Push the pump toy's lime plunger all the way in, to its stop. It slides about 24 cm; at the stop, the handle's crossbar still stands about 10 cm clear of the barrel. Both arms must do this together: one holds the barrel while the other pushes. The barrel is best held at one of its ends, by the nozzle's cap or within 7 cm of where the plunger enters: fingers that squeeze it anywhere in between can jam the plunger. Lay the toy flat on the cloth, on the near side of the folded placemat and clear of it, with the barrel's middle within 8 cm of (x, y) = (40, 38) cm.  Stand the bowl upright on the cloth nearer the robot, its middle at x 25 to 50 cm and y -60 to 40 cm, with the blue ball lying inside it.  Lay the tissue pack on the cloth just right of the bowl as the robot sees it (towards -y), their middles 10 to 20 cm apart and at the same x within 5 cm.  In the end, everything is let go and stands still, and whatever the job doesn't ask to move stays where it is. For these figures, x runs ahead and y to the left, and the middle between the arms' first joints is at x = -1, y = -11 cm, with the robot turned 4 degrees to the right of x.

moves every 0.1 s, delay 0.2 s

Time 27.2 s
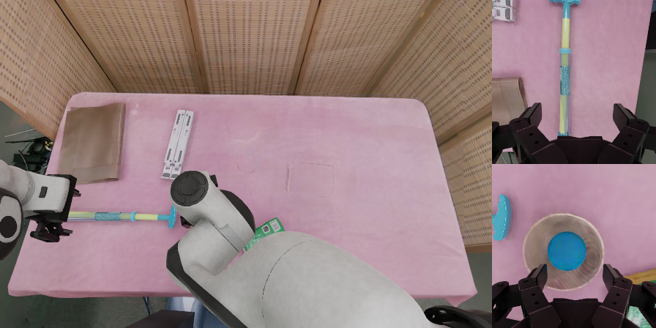C569 R479698282501600499597499526067e537562215 L392672286500600500500500400085e422555183

R553500467499492501500
R552497468498492501500
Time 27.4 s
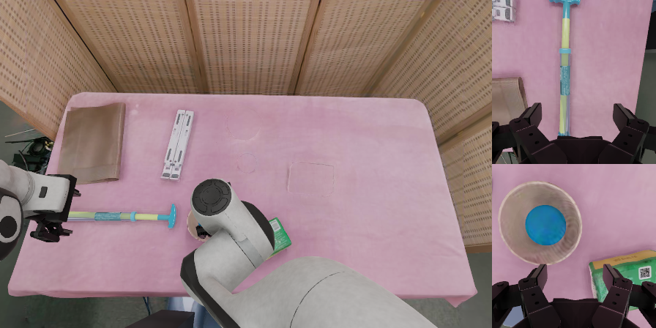C569 R491700274502600497595499532067e541558206 L392672286500600500500500400085e422555183

R553498467498492500500
R551500470498493500500
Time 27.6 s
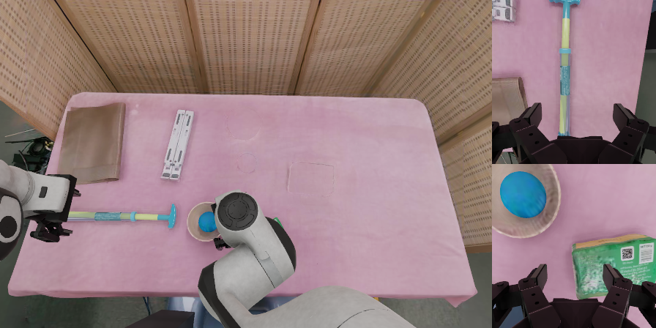C569 R502699268502600496593499537067e543556198 L392672286500600500500500400085e422555183

R548499471498493500500
R536499478499495500500
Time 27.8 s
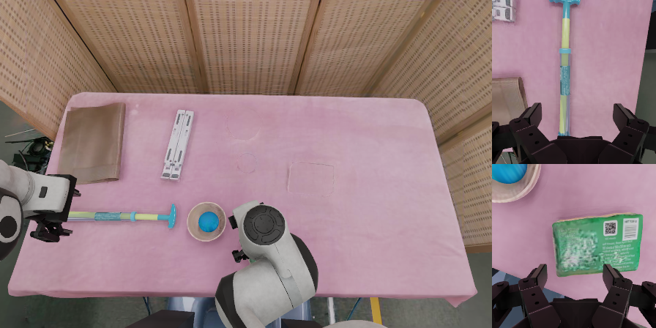C569 R513699261503600495591499542067e546555189 L392672286500600500500500400085e422555183

R525499484499496500500
R509500493
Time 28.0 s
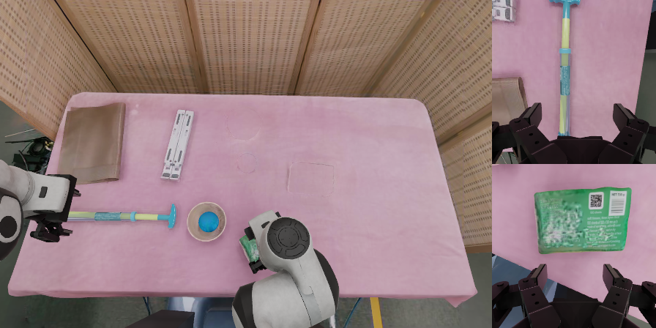C569 R522699256504600494589499546067e548554182 L392672286500600500500500400085e422555183

R503500498
hold
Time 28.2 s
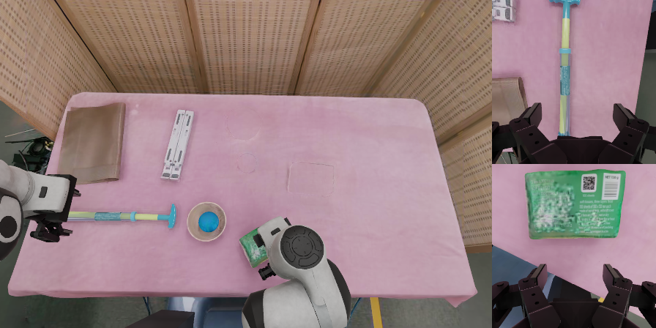C569 R524699254504600494588499548067e549555179 L392672286500600500500500400085e422555183

hold
hold
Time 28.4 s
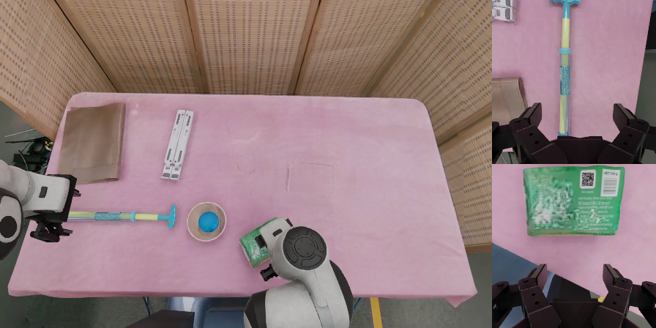C569 R524698254504600494588499548067e549555179 L392672286500600500500500400085e422555183

hold
R498512501
R497524503
R498538503
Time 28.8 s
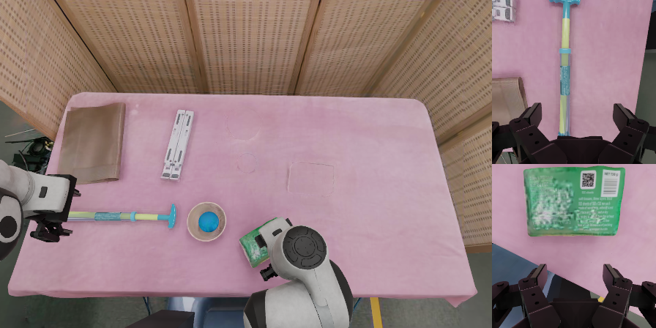C569 R524699254504600494588500548067e549554182 L392672286500600500500500400085e422555183

R500541504
R499535505
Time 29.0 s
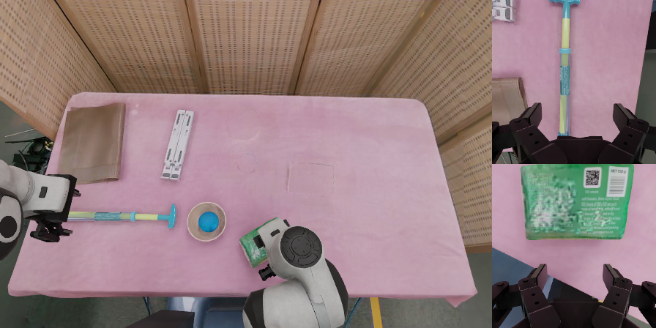C569 R523707254503600493588500548067e547555191 L392672286500600500500500400085e422555183

R497528506
R494513511501501500500
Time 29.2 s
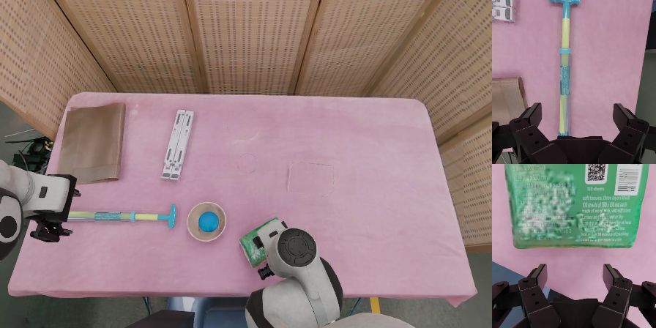C569 R523715255503600493588500548067e545557203 L392672286500600500500500400085e422555183

R492504514501502500500
R487498519500509500500
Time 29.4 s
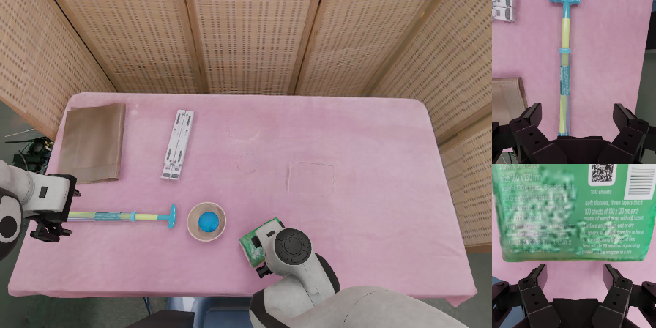C569 R523718256503600493588500548067e545558209 L392672286500600500500500400085e422555183

R482500520499516500500
R479501522499518500500
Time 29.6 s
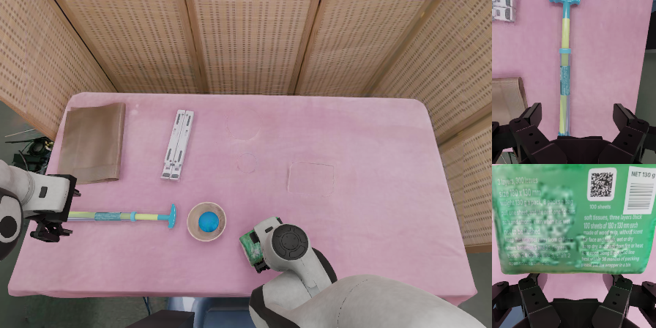C569 R520718260503600494591500542067e545559213 L392672286500600500500500400085e422555183

R480501522500517500500
R487500519500514499500
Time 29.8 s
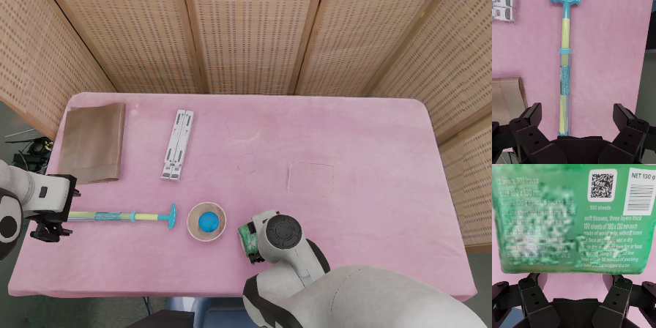C569 R516719265502600493596500529067e544561215 L392672286500600500500500400085e422555183

R491500516500511500500
R496500508500506500500
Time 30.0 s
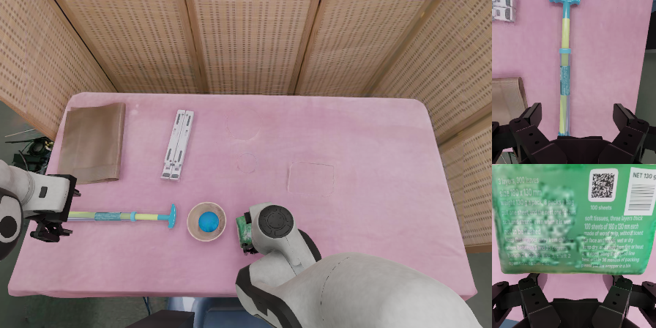C569 R513719269501600493598500518067e543562218 L392672286500600500500500400085e422555183

R498500502
hold
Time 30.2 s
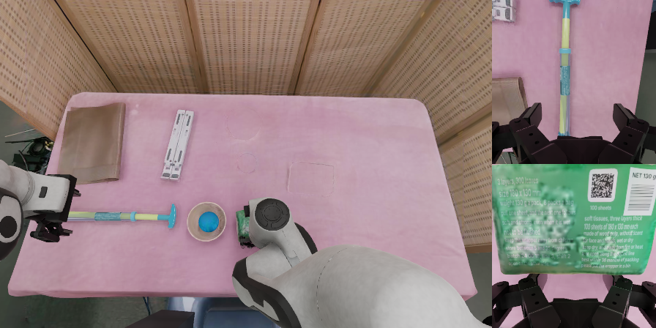C569 R512719271501600493599500513067e542562219 L392672286500600500500500400085e422555183

hold
hold
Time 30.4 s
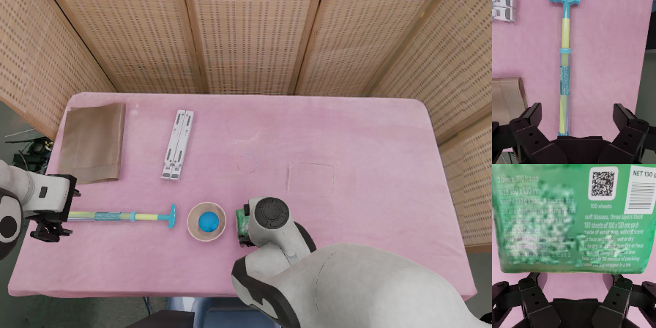C569 R512719271501600493599500513067e542562219 L392672286500600500500500400085e422555183

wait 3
R501490499
R501480498
R501462495
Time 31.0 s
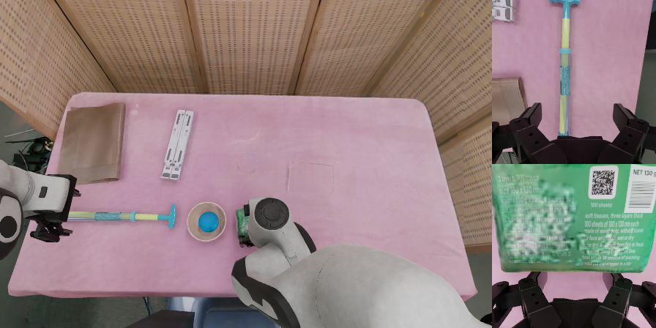C569 R512718271501600493599500513067e543561217 L392672286500600500500500400085e422555183

R501453493
R510448490500500500518
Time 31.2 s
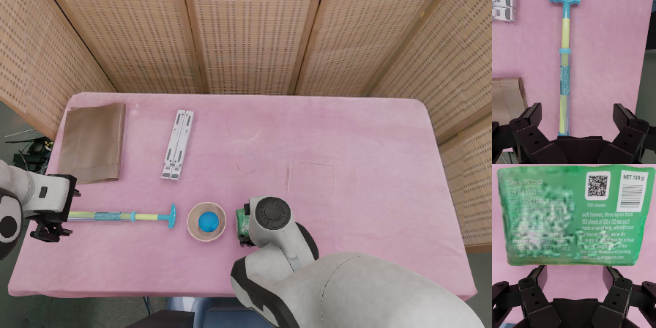C569 R512713271501600494599500513067e543560212 L392672286500600500500500400085e422555183

R518449488501500500518
R528453486502500501515
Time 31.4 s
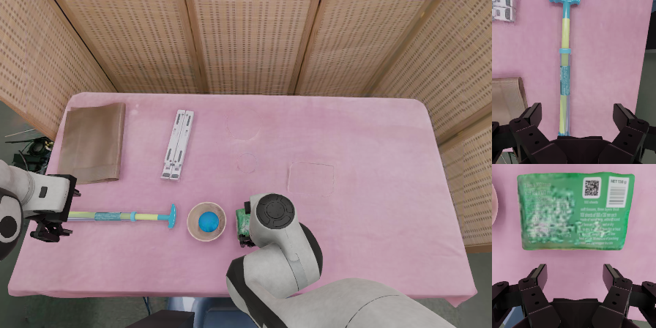C569 R513700269501600494599499513070e546556197 L392672286500600500500500400085e422555183

R532454486502499501506
R531459486502499501500
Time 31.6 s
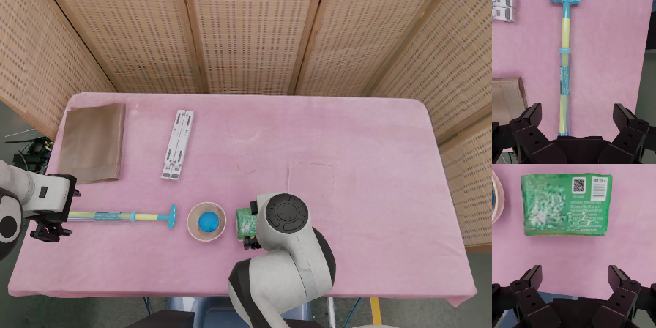C569 R517692267501600495599499513082e548555185 L392672286500600500500500400085e422555183

R528462488502500501500
R521473491
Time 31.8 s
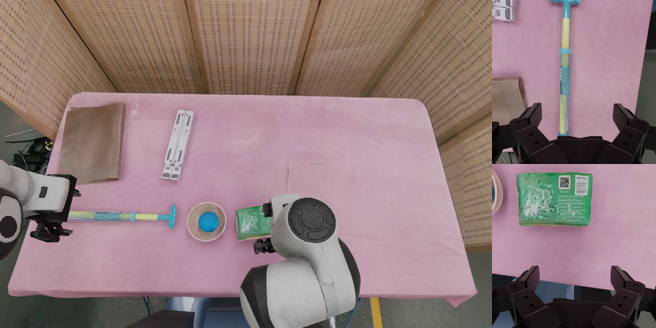C569 R525680264500600498599500513085e552556168 L392672286500600500500500400085e422555183

R517480494501500500500
R507492498
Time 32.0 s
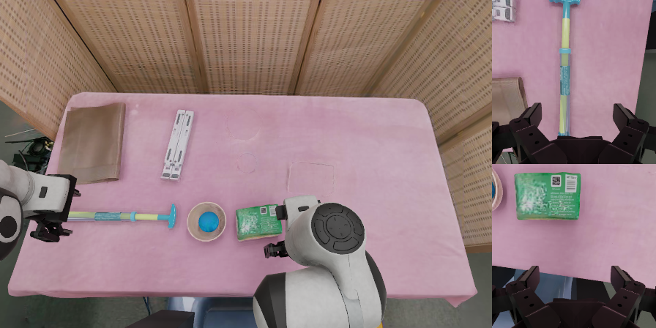C569 R530674262500600499599500513085e554559158 L392672286500600500500500400085e422555183

R503498499
hold
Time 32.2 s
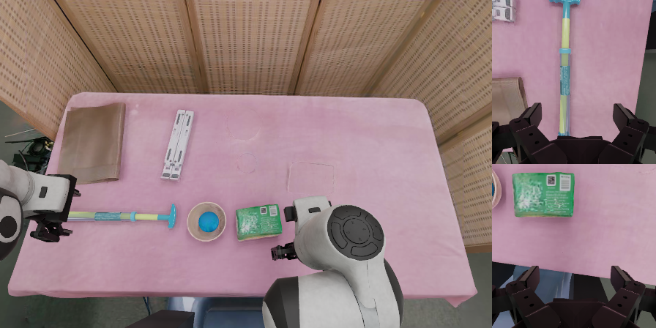C569 R531671261500600500599500513085e555560154 L392672286500600500500500400085e422555183

hold
hold
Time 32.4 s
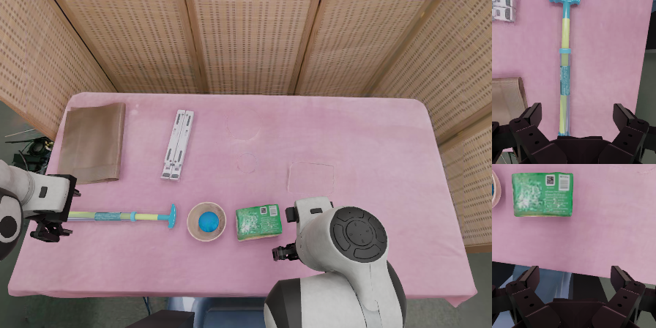C569 R532672261500600500599500513085e555560154 L392672286500600500500500400085e422555183

hold
hold
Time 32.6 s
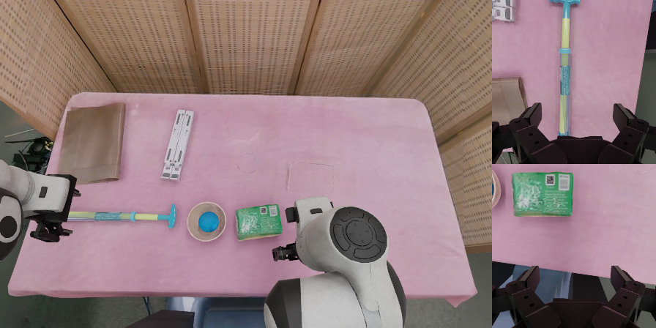C569 R532672261500600500599500513085e555560154 L392672286500600500500500400085e422555183

hold
hold
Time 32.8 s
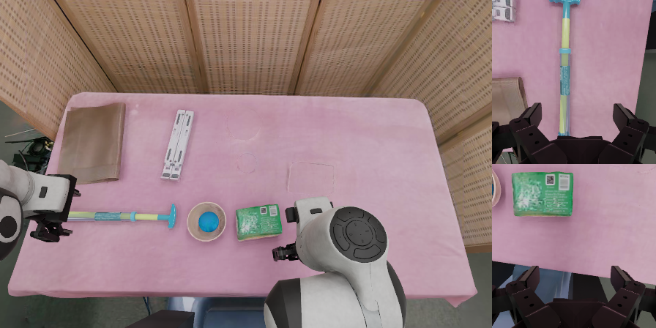C569 R532672261500600500599500513085e555560154 L392672286500600500500500400085e422555183

hold
hold
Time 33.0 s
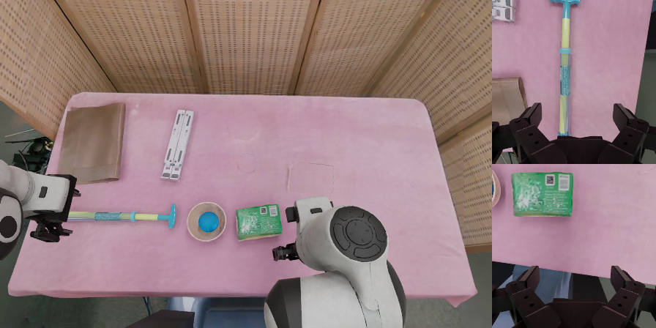C569 R532672261500600500599500513085e555560154 L392672286500600500500500400085e422555183

hold
hold
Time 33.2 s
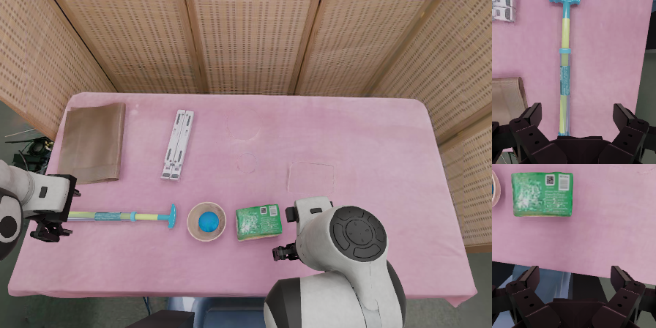C569 R532672261500600500599500513085e555560154 L392672286500600500500500400085e422555183

hold
hold
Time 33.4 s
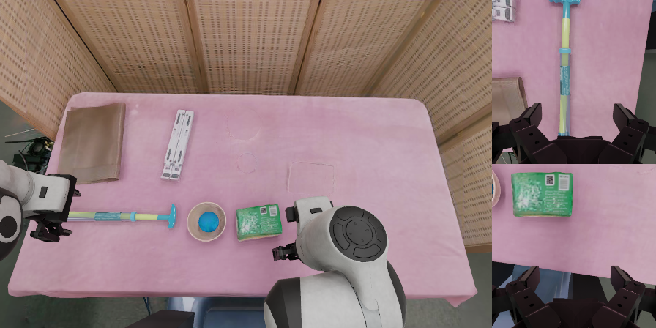C569 R532672261500600500599500513085e554560154 L392672286500600500500500400085e422555183

hold
hold
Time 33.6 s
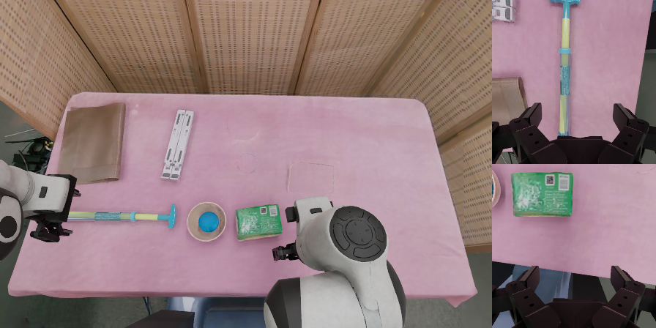C569 R532672261500600500599500513085e554560154 L392672286500600500500500400085e422555183

done
